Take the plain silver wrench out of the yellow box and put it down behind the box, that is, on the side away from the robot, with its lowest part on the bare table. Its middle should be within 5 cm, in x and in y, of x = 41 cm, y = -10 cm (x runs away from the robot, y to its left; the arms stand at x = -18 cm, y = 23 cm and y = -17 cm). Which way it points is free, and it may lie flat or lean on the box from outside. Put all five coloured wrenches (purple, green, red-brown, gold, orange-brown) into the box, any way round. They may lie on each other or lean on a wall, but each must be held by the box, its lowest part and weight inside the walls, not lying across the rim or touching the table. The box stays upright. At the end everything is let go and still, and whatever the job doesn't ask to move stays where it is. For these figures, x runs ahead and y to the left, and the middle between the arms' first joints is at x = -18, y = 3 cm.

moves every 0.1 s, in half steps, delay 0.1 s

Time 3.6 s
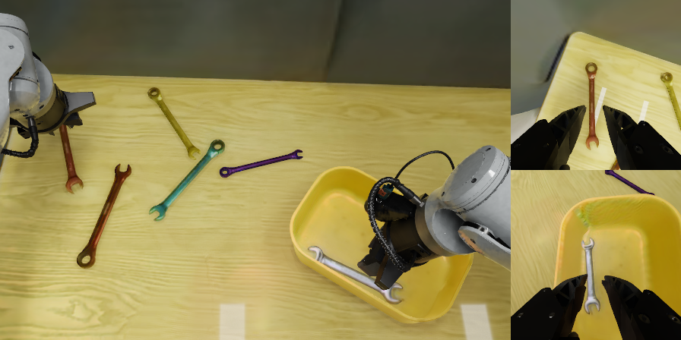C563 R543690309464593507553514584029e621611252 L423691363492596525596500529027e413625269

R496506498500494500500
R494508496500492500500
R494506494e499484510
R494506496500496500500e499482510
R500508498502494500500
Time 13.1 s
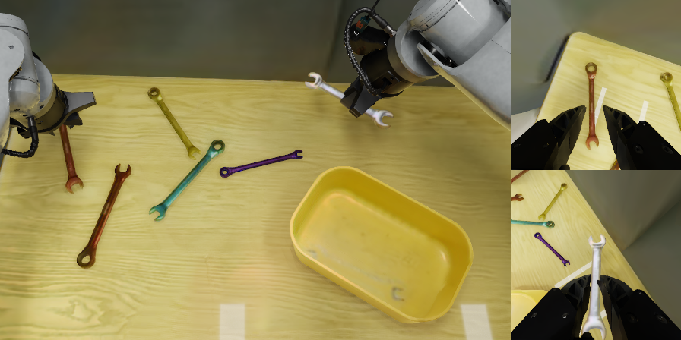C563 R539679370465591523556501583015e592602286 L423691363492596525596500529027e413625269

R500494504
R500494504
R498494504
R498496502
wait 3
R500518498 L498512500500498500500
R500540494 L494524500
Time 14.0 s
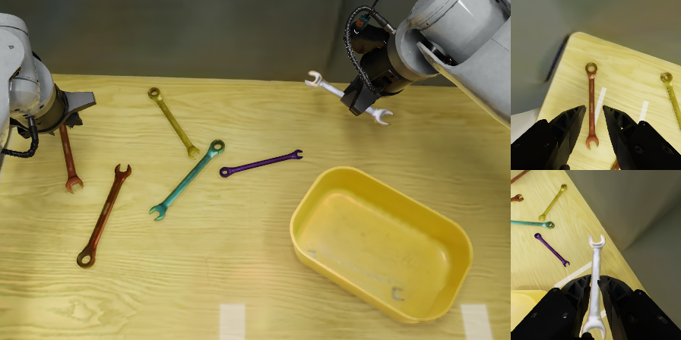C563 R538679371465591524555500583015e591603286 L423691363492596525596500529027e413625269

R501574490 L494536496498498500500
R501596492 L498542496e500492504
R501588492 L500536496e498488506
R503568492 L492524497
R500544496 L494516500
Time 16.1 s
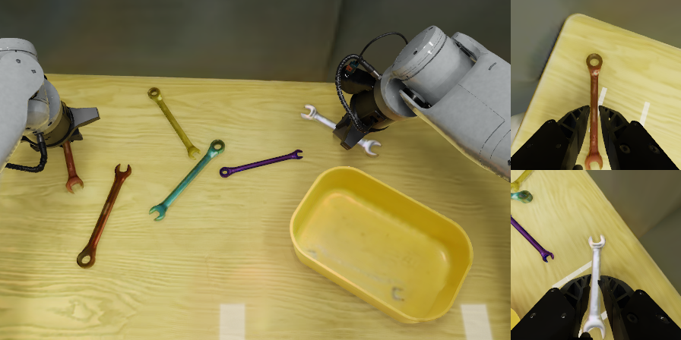C563 R539701370465591523556500583021e586613286 L422702363492597525595500531012e413623271

R500480500 L504504500500500500488
R512460497 L506484498500502498488e488480501
R520444493 L508464497500504498488e482472499
R541434487 L533446484502522502490
R554432477502496500500 L568442472502540500490
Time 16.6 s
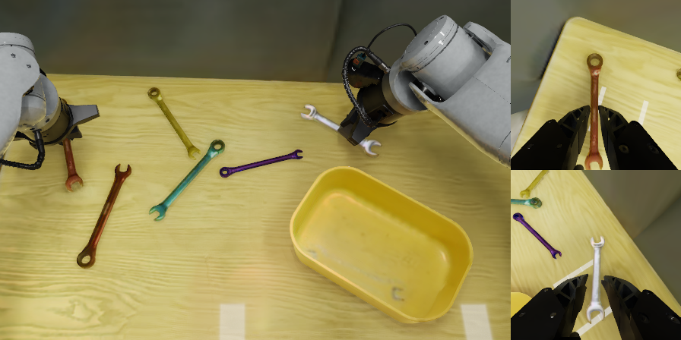C563 R541694368465591523555500583027e591609284 L424697361493597525596500528012e411620270

R568436472 L597456462500554496490
R574440469500496500500 L601466459500558496490
R576446467500496500500 L603478455500558498490e482466497
R576448469502496500500e555480452 L605482453502558498490e483440509
R566456470e547486455 L597482454502560500490
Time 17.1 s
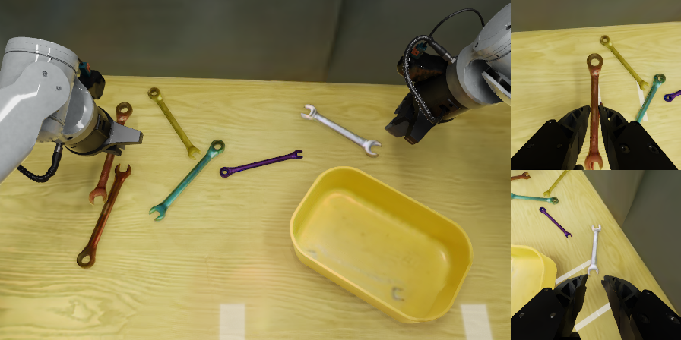C563 R558679360464591521552501586027e606601275 L448689351509597525598497480012e405614268

R556460476502498502500 L595482454500560500490
R545466479 L597482454498558500490
R541470485502498498500 L601482455500558500490
R529480488 L601482455500558500490
R521484491 L603484453498560500490e539458541
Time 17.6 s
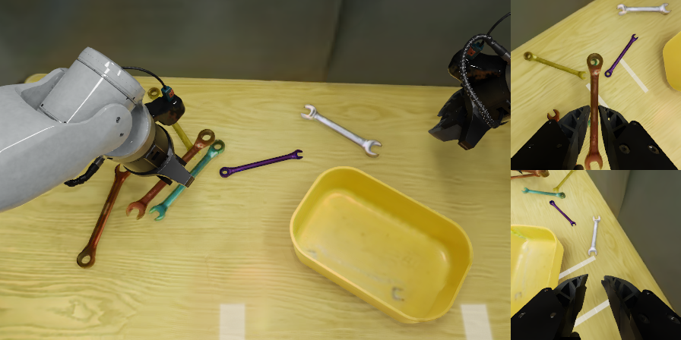C563 R570672354463591521549500587027e614597267 L474685340521596516574495433012e408600274

R512492495 L603482455498560500490
R506496500 L599482456498558500490
L601482455498558498490
L601482457500558500490
L601484459500558500490e587448542
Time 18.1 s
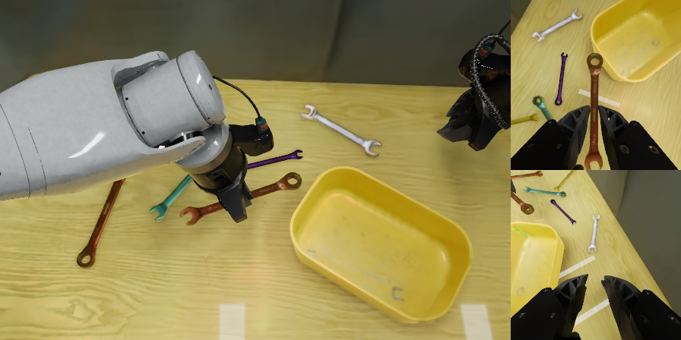C563 R572670353463591521549500587027e616596265 L503680326527596499524493403012e424590285

L601484459498558500490e598452538
L595484462500558502490
L599484460500558502490
L599486460500556502490
L599488462500556500490
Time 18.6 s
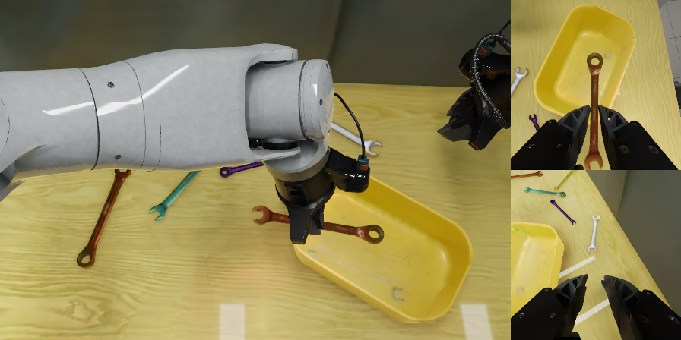C563 R572670353463591521549500587027e616596265 L526677315523596485476490403012e446582293

L584496469500548500490
L568502474500538502490e576520501
L541514485500522500490e546526501
L527520486496510498490
L508514495
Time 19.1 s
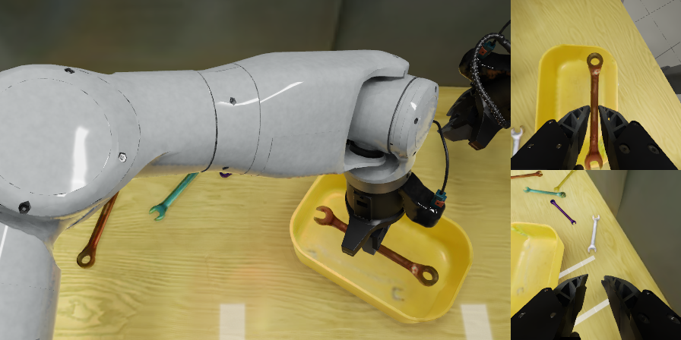C563 R572670353463591521549500587027e616596265 L543678308516596477445490417012e465584294

L504506496
hold
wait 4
L496518498
L492538495
L490566493500498500490
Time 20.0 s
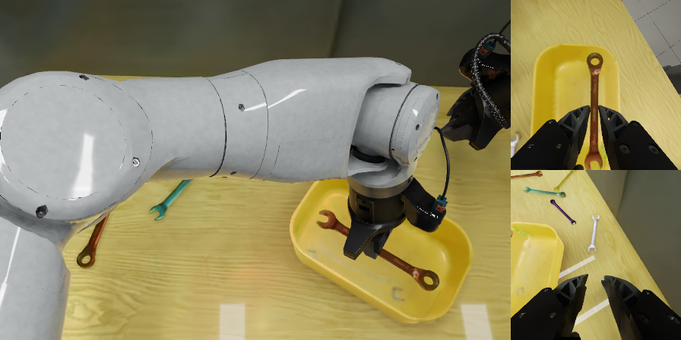C563 R572670353463591521549500587027e616596265 L544681308516596477444490418012e467586294

L490584493
L492574495
L496556496
L498536498e500534498
L498526498e498528500
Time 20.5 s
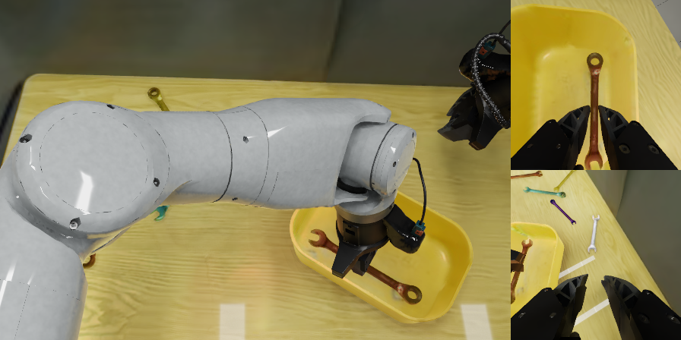C563 R572670353463591521549500587027e616596265 L542697307516596478444490418012e468596294

L500514498
L500510502
L500506502
hold
hold
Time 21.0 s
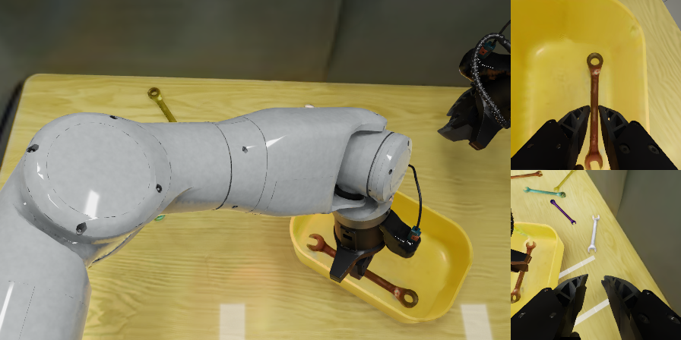C563 R572670353463591521549500587027e616596265 L542700307516596477445489417012e468599294

hold
L500500500500500500515
L500500500500500500515
R486502501 L500478500500500500512
R472506504500504502500 L502458500
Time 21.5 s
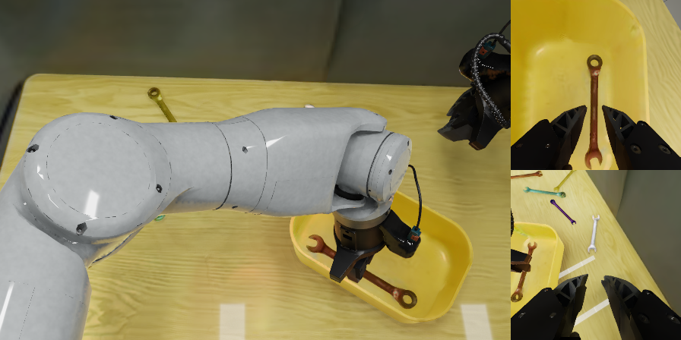C563 R572670353464591521550499587027e615597266 L542699306516596477445489417025e467598294

R441512508500506504500 L491420509502494500500
R421516509502508504500 L479392513502488500500
R399520509502508504500 L446402523504470500500
R389524511502510504500 L418426527504454500500e378474494
R383526510502510506500 L396468525504448500500e365506485
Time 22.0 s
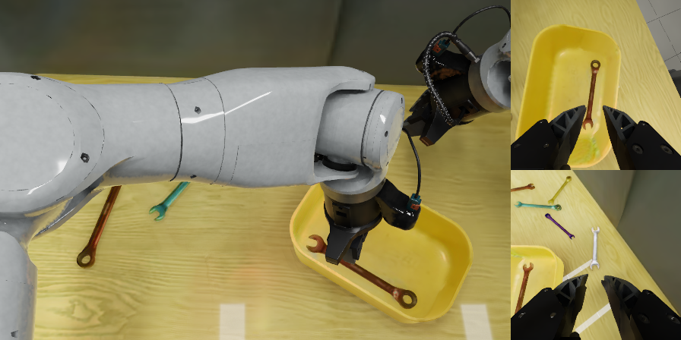C563 R553674357464589528558499581027e610602271 L531679311519597483464491407026e452589293

R383526508500510506500 L399496517502446498500
R385526511500512506500 L393514511500446502500
R383524510502512506500 L393518515502444502500
R387526511502512504500 L395518515502444502500
R383526508502510506500 L395520513500446502500e417508450
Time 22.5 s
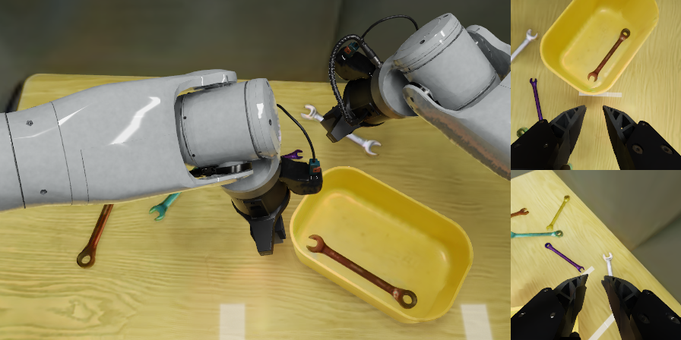C563 R526679362465587534568499573027e597612279 L504681317523597498515494401026e423593285

R383526508502510506500 L395518517500446502500
R385526509500512506500 L388518523502444504500
R385526511500512506500 L388518521502444504500
R385526511502512504500 L391520519502444504500
R385524509502512504500e405516520 L393522519500444504500
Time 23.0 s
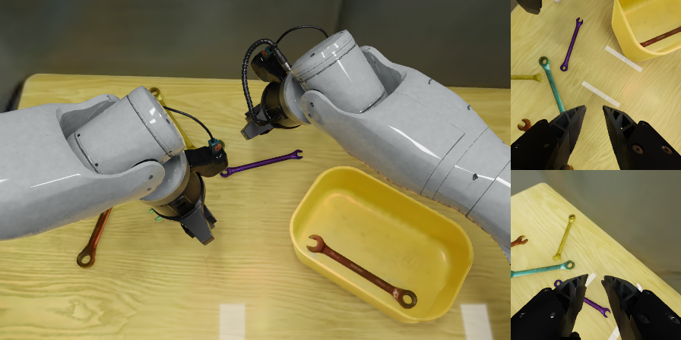C563 R502684366466585541575499566027e579622285 L480685323519598509558496418026e407595274

R383524508502512506500e401506518 L395520519500446504500e467492460
R397520513504512502500 L394518521500446504500e472484466
R403518510502510502500 L390516525500446506500
R420516505502508502500 L406516522498452504500
R435514506502508502500 L421514517498460504500
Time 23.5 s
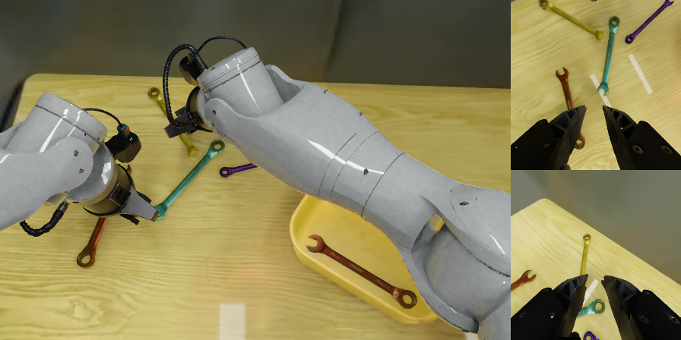C563 R477689370468582547582500557027e555624288 L453690328509598516589499455026e399595264

R454512503 L445510510500472502500
R466508500500504500500 L462508506500482502500
R484502501 L480504501498490500500
R490500497 L492502499e500490502
Le500490502
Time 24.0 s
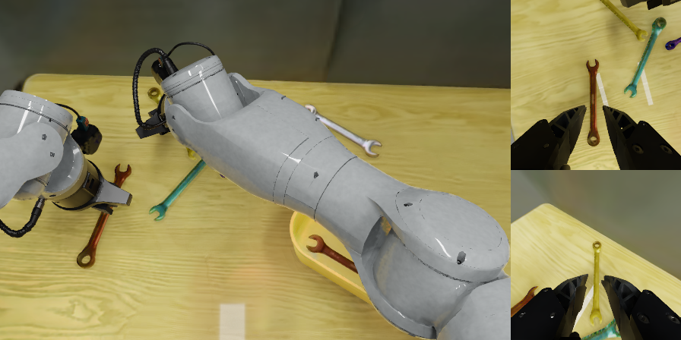C563 R468691371469582548584500554027e544624287 L443692330505599516596500473026e397595262

hold
hold
hold
hold
hold
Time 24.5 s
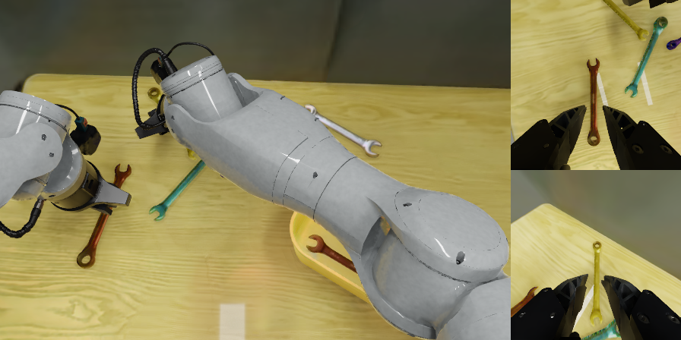C563 R468691371469582549584500554027e544624287 L443692330505599516596500473026e397594262

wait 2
R502516500
R504532500
R506544496
R504544496
R502534496
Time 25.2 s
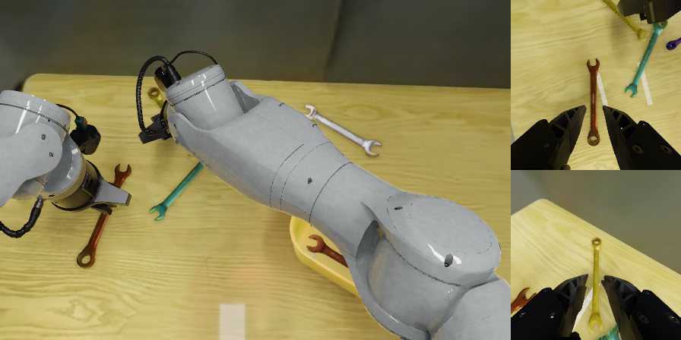C563 R468697371469581549584500554027e542624286 L443692330505599516596500473026e397594262

R502526496
R500516498
R500512498
R500508498
R500506498
